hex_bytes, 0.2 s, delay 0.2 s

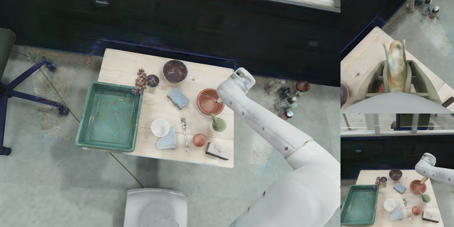R 418 823 377, 41 84 35, 59 5 -81, 33. Camera 1054, 12 95 28, 99 -13 0

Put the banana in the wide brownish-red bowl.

6F281D9A0804806804FFF
